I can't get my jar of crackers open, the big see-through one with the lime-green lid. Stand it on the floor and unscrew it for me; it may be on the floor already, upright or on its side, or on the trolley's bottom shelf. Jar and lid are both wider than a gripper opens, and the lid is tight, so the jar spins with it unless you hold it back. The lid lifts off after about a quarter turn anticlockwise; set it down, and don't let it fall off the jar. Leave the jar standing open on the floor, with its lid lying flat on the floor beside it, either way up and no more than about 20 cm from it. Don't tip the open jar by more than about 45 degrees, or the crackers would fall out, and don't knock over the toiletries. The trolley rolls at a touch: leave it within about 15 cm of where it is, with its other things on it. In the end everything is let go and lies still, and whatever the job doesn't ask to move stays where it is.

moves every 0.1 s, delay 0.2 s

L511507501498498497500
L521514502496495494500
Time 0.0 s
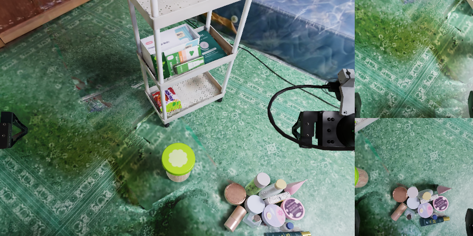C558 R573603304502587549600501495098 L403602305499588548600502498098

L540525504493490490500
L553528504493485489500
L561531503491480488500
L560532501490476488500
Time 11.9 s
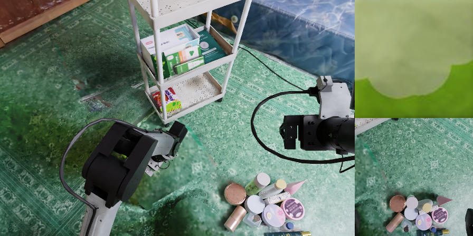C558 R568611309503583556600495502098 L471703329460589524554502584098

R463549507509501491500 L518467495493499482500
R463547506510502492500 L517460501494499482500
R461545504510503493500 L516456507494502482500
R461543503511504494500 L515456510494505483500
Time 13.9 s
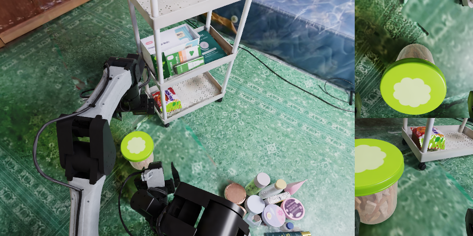C558 R478688314491532594598489514098 L459669354495600501600505507098

R477520499507502505500 L506510503498506496500
R482515499505502504500 L506509502498504496500
R489510498504501502500 L506510501498502496500
R492506498503501501500 L506510501498501496500
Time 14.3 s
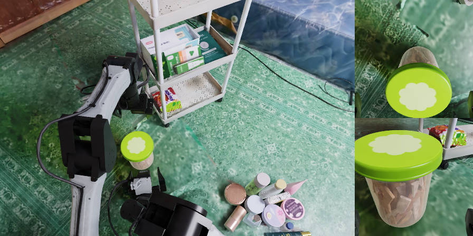C558 R466698314487524596599498514098 L459669355496600501600504497098

R496504498 L506510501498501496500
R498502498 L506510500497501496500
R499501498 L505510500497501497500
R500501498 L505510501498500497500
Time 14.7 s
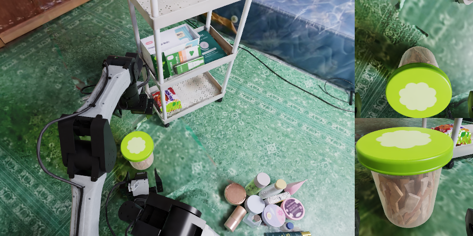C558 R464700314486521597599500514098 L459669355497600501600504496098

R499501498 L505510501498500497500
R499501498 L505510500498500497500
R499501498 L505509500498500497500
R500502498 L505510499497500497500
R500502498 L505510499497500497500
R500502498 L505510500498500497500
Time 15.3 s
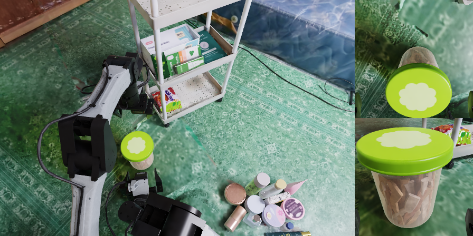C558 R464700314486521597599499514098 L459669356497600501600503496098

R500501498 L505509501498500497500
R499501498 L505510499497500497500
R499501498 L505510500498500497500
R499501498 L505509501498500497500
L505510499497500497500
L505509500498500497500
L505509501498500497500
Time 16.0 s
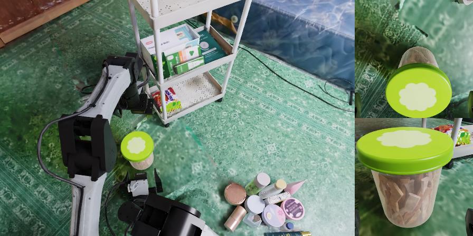C558 R464700314487521597599499514098 L459669356497600501600503496098

L505510500498500497500
L505510500498500497500
L505510499497500497500
L505510499497500497500
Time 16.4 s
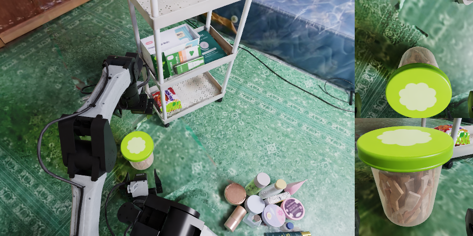C558 R464700314487520597599498513098 L459669356497600501600503496098

L505510500497500497500
L505510501498500497500
L505509501498500497500
L505509500498500497500
R498509506501500500500 L505519499498500497500
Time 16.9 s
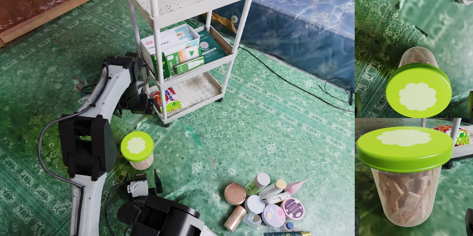C558 R464700314488520597599498513098 L459669356497600501600503496098

R496519513 L505529498498500497500
R497529518502500499500 L504537495497500497500
R498531519 L504536493496500497500
R499530523502500498500 L504534493497500497500
R498527524 L504533494498500497500
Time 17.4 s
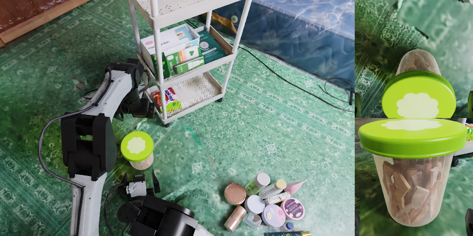C558 R461706316487517598599500513098 L459677355497600501600503496098

R498518518 L504525493497500497500
R498516516501498499500 L504522494497500497500
R497514516 L504522497498500497500
R498516516 L504524495498500497500
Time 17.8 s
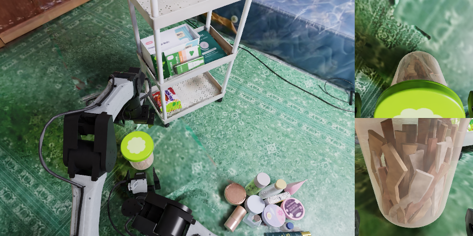C558 R460715321488515598599499512098 L459684354496600500600504496098

R501514513 L504523494497500497500
R501508510 L504523493497500497500
R500504507 L504522495497500497500
R501502507 L504522493496500497500
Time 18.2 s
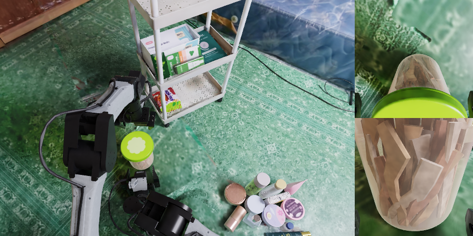C558 R459719324487514598599499513098 L459688354497600502600503496098

R502502506 L504522494497500497500
R502503506 L504525493496500497500
R502503506 L504525492496500497500
R502503506 L504522494496500497500
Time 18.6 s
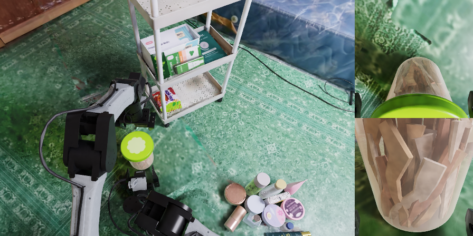C558 R459719324487514598599499513098 L459690354497600502600503496098

R503503506 L504520493496500497500
R503503506 L504518494496500497500
R503503505 L504517494496500497500
R502503504 L504517494496500497500
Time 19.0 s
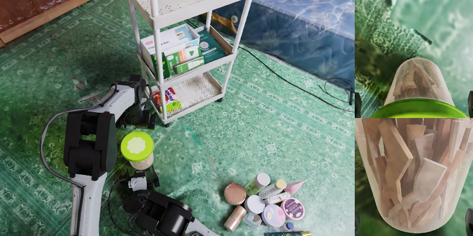C558 R459719324487514598599499513098 L459691354497600502600503496098

R502503503 L504517494496500497500
R502502503 L504517494496500497500
R501502502 L504517494496500497500
R501502502 L504514495497500497500
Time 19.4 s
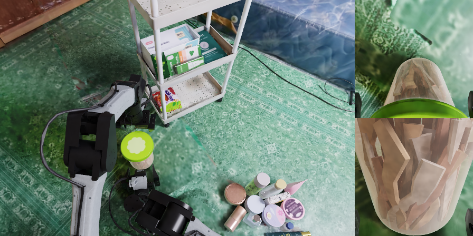C558 R459719325487514598599499514098 L459692354497600502600503496098

R501502502 L503507497
R501502502 L502502499
R501502502
R501501502
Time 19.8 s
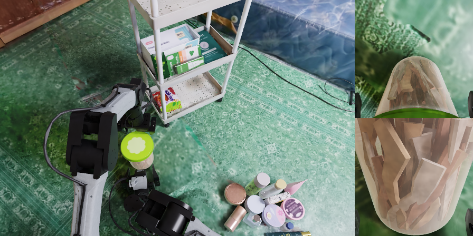C558 R459720325487515598599499514098 L459696352499600499600501496098

hold
hold
hold
hold
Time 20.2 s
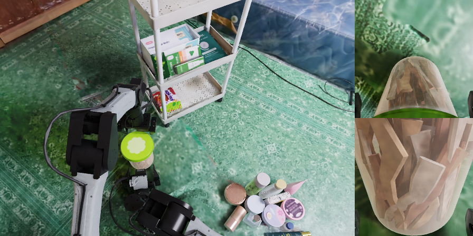C558 R459720325487515598599499514098 L460696352499600499600501496098

R499499505
R499499509
R499499512 L500500498
R499500512 L500499496
R498501511 L500498495
R497501510 L500495496
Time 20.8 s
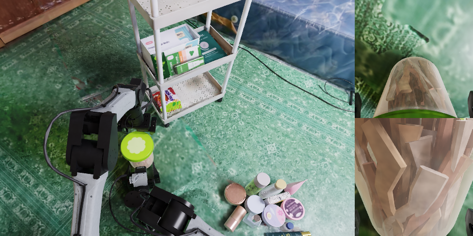C558 R459720329487515598599499513098 L460696352500600498600500496098

R498500507 L500492500
R498500507 L500489500
R498499509 L501488498
R498499511 L501488497
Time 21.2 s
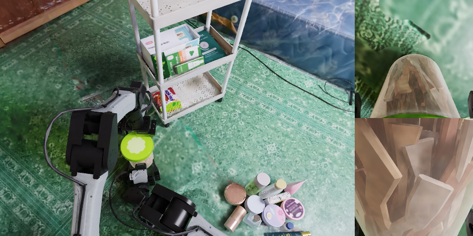C558 R459720331487515598599498513098 L459698351500600497600500496098

R499499509 L501487494
R499499508 L502487493
R500499507 L502488493
R500499507 L502488495
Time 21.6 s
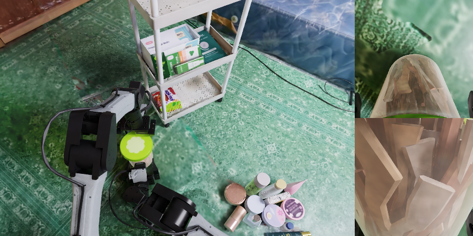C558 R459720332488515598599498513098 L459698351500600499600500496098

R500499507 L502489495
R500499506 L503489496
R500499506 L503489496
R501500506 L503489496
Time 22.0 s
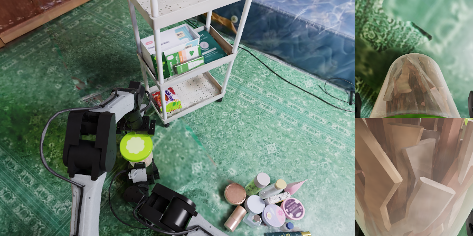C558 R458720332488515598599498513098 L459697351500600500600500496098

R500499506 L502489496
R500499506 L502489496
R500499506 L502489496
R500499506 L503489496
R501500506 L503489496
R501500506 L502490497
R501500505 L501491497
R501500504 L502491497
R501500504 L501492498
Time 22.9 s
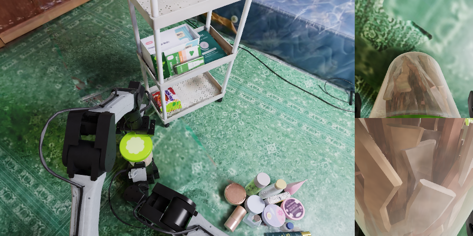C558 R458720333487515598599498513098 L458697350500600500600500496098

R502500504 L501492499
R501500504 L501492499
R501500504 L501492499
R502500503 L502492499
R502500503 L502492499
R502500503 L501492499
R502500503 L501493499
R502500503 L501493499
R502500503 L502492499
R502500503 L502492499
R502500503501500501487 L501492499500500500482
R501500503501500501487 L501493499500500500482
R502501502500500500488 L501493499500500500484
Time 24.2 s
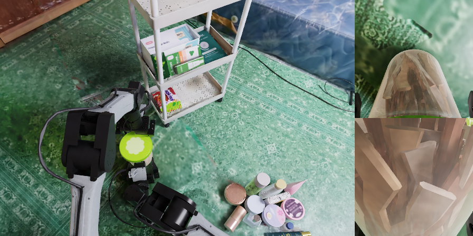C558 R458720333487515598599498514098 L458697350500600499600500497097

R502501502 L501493499500501500484
R502500502 L502493499500501500484
R502500502 L502493499
R502500502 L502493499
R502501502 L501493499
R501500502 L501493499
R501500502 L501493499
R502500502 L501493499
R502500502 L502493499
R502501502 L502493499
R502500502 L501493499
R502500502 L501493499
R502500502 L501493499
R502500502 L502493499
R501500502 L502493499
R501500502 L501493500
R502500502 L501493499
R502500502 L502499500
R502500502 L501505500
R501500502 L500505499500497500490
R502501502 L498504499500494499490
R502500502 L495504498500488499490
R502500502 L493505498500482499490
R502501502 L492505497499474498490
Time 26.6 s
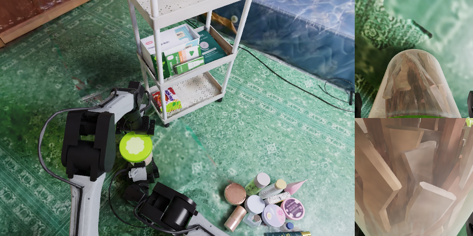C558 R458720333487514598599498514098 L458696350500600500600500497097

R502500501 L490505496499468498490
R504500501 L490505494499463497490
R506501502500504500490 L490505492499461496490
R507501502500504500490 L492505490498460496490
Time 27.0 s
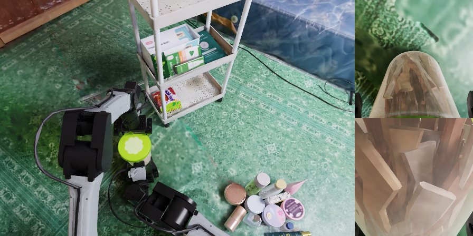C558 R457720333483515597598499517098 L455696351499600502600500509096

R508500502500505500490 L494505489497461495490
R509501502500506500490 L497506489497465495490
R510500502501506499490 L499506488497466495490
R509500502501506499490 L499506488497468495490
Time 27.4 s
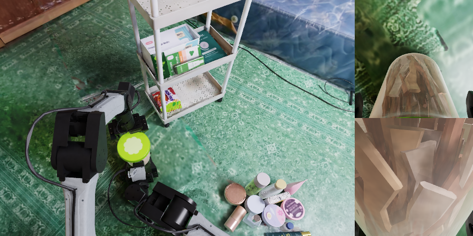C558 R456720333481515597598499519098 L450696350500600504593499538095

R509501502501506499490 L501506489497475496490
R509501502500506499490 L503506490497479496490
R509501502500505499490 L504506491497483496490
R508500501500505499490 L505506491497487496490
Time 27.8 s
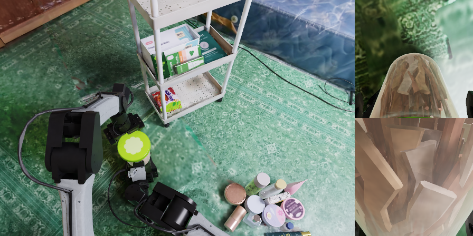C558 R456720333482515597598500518098 L448696349500600504583497556094

R508500501500504499490 L506505492497491496490
R508500501500504499490 L507505493497494497490
R508501501500504498490 L507505494498495497490
R508500501500504498490 L508505494498496497490
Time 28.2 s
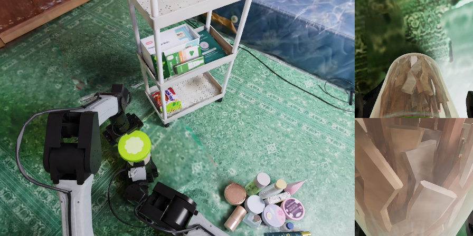C558 R456720333483515597598500517098 L447696348501600504577497564094

R508500501500504498490 L508505494497496497490
R508501501500504498490 L508505494497497497490
R508501501500504498490 L508505494498497497490
R507500501500504498490 L508505495498498497490
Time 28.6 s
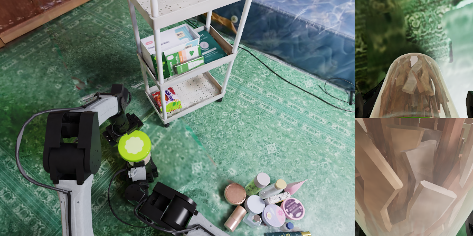C558 R456720334483515597598500517098 L447696348501600504576497565094

R507500501500504498490 L508505494498498497490
R507500501500504498490 L508505494498498497490
R507501501500504498490 L508505494498498497490
R507500501500504498490 L506503494498495497490
R507500501500504498490 L504501493498492496490
R507500501500504498490 L502501492498486496490
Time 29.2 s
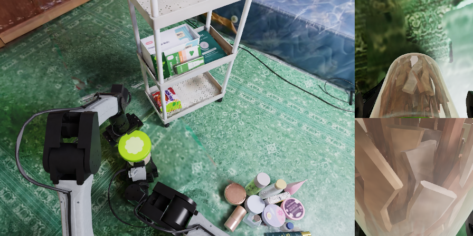C558 R456720334483514597599500517098 L447696348501600504576497565094

R507500501500504498490 L500502491498481496490
R507501501500504498490 L498501490498476495490
R507500501500504498490 L496501489498472495490
R507500501500504498490 L497502488499470495490
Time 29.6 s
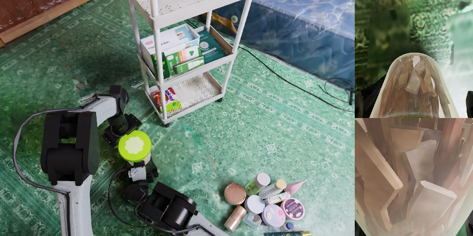C558 R456720334483514597599500517097 L446696347501600504568496573094

R507500501500504498490 L498501489499469495490
R507501501500504498490 L499501488499470495490
R507501501500504498490 L499501488499470496490
R507500501500504499490 L500501488499471496490
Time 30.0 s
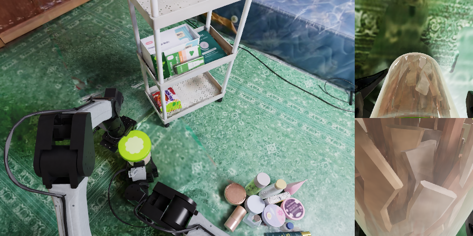C558 R456720334483515597599500517097 L444697343503600505544494590094

R507500501500504499490 L501501490500473497490
R507500501500504499490 L502501492500478497490
R507500501500504498490 L503500494500483497490
R507500501500504498490 L503499497500489498490
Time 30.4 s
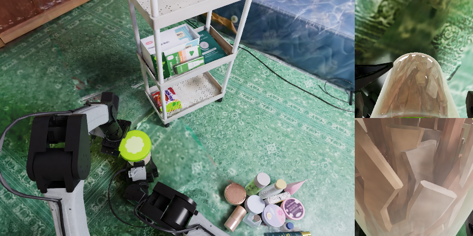C558 R456720334483515598599500517097 L443697340503600505521494598094

R506500500500503498490 L503498499501494498490
R506500500500503499490 L503492501501497498490
R506501500500503499490 L503487501
R506501500500503499490 L503481501
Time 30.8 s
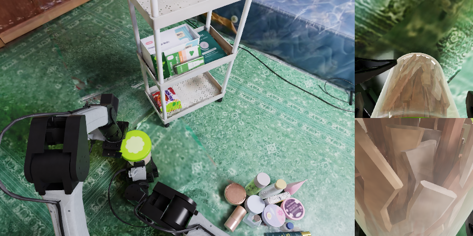C558 R457720334484514598599500516097 L443697338504600505510495599094

R506500500500503498490 L503478502
R506501500500503498490 L503481503
R506500500500503499490 L502482508503500500490
R506500500500503499490 L501481512505500500490
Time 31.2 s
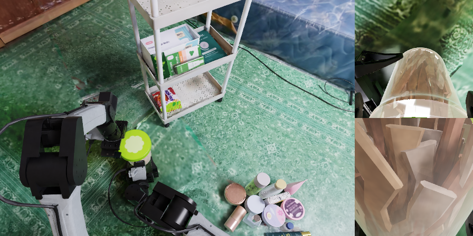C558 R457720334484514598599500516097 L443692336505600502509497600094

R505501500500503499490 L501479513505500500490
R505501500500503498490 L501479514506500500490
R505500500 L501481515506500500490
R505500500 L500481516506500501490
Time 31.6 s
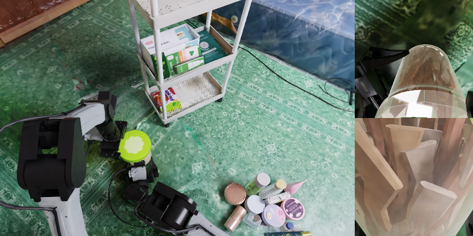C558 R457720334484514598599500516097 L443690334505600501509499600094

R505500499 L500481516506500501490
R505500499 L500481517506500501490
R505500499 L500483518507500501490
R505501499 L500485518507500501490
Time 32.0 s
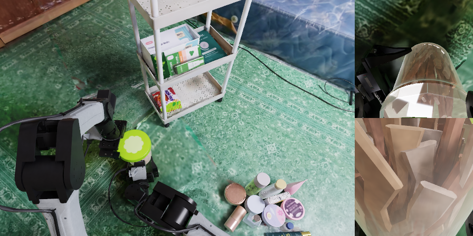C558 R457720334484515598599500516097 L443688334505600500509500600094

R505500499 L500487517507500501490
R505500499 L500488517506500501490
R505501499 L500488517506500501490
R505501499 L500488517506500501490
R505501499 L500488517506500501490
R505500499 L501488516506500500490
R505501499 L501488517506500500490
R505501499 L500489516506500501490
R504500499 L500489516506500501490
R504500499 L500489516506500501490
R504500499 L500489516506500501490
R504500499 L500489516506500501490
R504501499 L500489516506500501490
R504500499 L500490514506500501490
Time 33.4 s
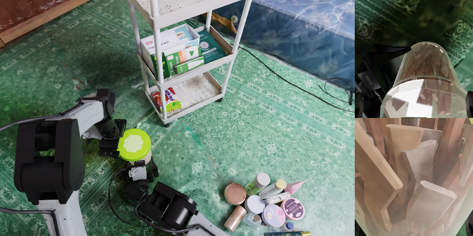C558 R457720334485515598599500515097 L444687334506600501509499600094

R503500499 L501493509504500500490
R502500499 L501496506
R502500499 L500498505
R502500499 L500498505
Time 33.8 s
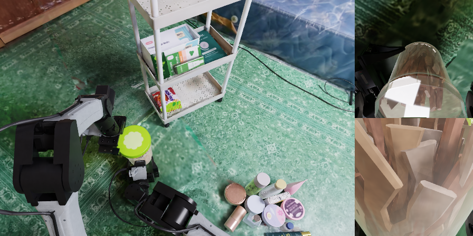C558 R458720334486514598599499514097 L444684336505600504509496600094

R501500499 L500499504
R502500499 L500499504
R501500499 L500499504
L500499504
L500499504
R501500499500500500514 L486498508500500501505
L471498511499500502500
L471501509498501502500
R499499498 L462510503494501503500
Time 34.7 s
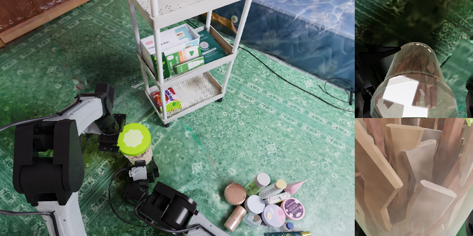C558 R458720334487515598599499513098 L443682340505600507509493599094

R498499497 L460517499490501504500
R498499497 L465518499491502504500
R498497492 L461518501493502504500
R499496486 L458518501493502503500
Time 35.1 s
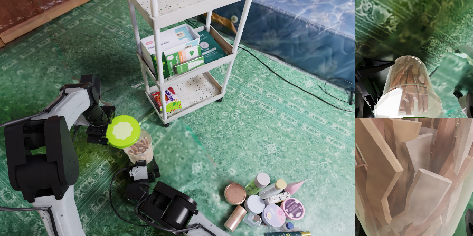C558 R459720334488515598599498513098 L433679344504600507508493599094

R498494485 L462519499493502503500
R496493482 L460524498493502503500
R495491479 L460527498493502502500
R492491480 L464527497493502502500
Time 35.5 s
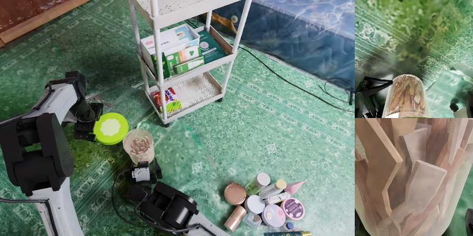C558 R462721333489515598599498511098 L420679348502600505508495600094

R490487478500497501500 L466536494493502501500
R489483475500496501500 L470544494494502501500
R487483478501496502500 L478542493494502500500
R485477479501496504500 L483548492494502500500
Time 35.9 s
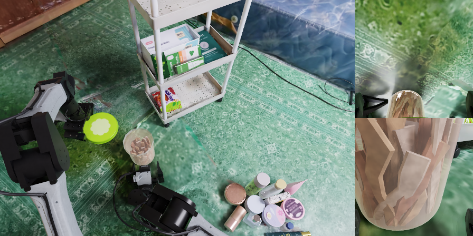C558 R465720328491516598599495510098 L410684349501600504508496600094

R485470479500496505500 L486551493495502501500
R484467481500497505500 L489550493495501501500
R482460481500497507500 L492556488493501500500
R483456480500497508500 L493560487493500500500
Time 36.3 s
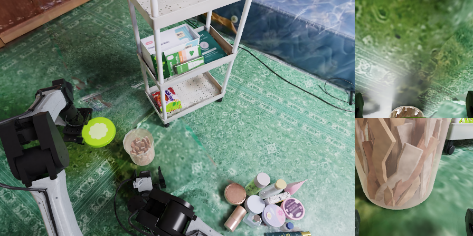C558 R466719323491519598599491511098 L407693351501600504509496599094

R484459481500498508500 L494557485493500500500
R484459480500498509500 L495555483493500500500
R485462480500498509500 L495550483494500500500
R487464481500498509500 L496548481493500500500
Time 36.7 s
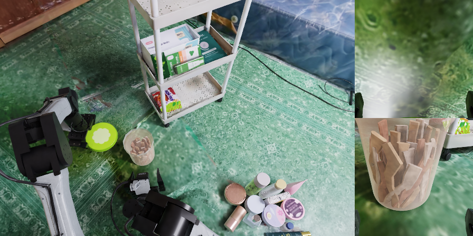C558 R465711318491521597599491511098 L406705352501600505509495599094

R486468485500498509500 L498544478492500499500
R486475489501498508500 L498541478492500499500
R486481492501497508500 L498538480492500500500
R486484493501497507500 L498536480493500500500
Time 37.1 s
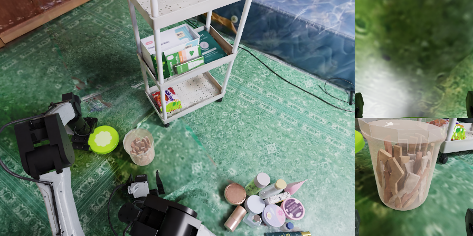C558 R466704314491522597599492511098 L405712352500600505509495599094

R485484493501497507500 L497534481493500500500
R484483494501497507500 L497531482494500500500
R484483494501497507500 L497532482493500500500
R484483494501497507500 L497533482493500500500
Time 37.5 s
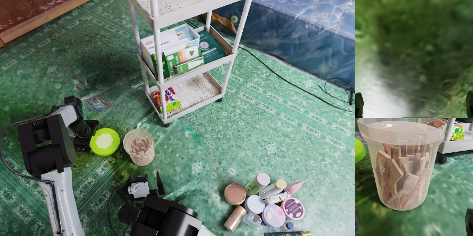C558 R466704313492522597599492510098 L405717352501600504509496599094

R484483494501497507500 L497531482494500500500
R484483494501497507500 L496526484494500500500
R486486495501497506500 L496522485495500500500
R489490496501498505500 L497522484494500500500
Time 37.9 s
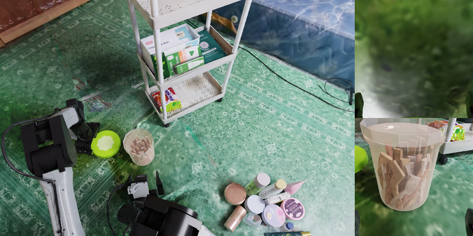C558 R465703313491522597599493511098 L406720351501600503509496599094

R490491496501498505500 L497522483494500500500
R490491496501498505500 L496522483494500500500
R490491496501498505500 L497521484494500500500
R490491496501498505500 L497522483494500500500
R490491496501498505500 L497522484494500500500
R491492497500498504500 L497522483494500500500
R493493499500498503500 L497522484494500500500
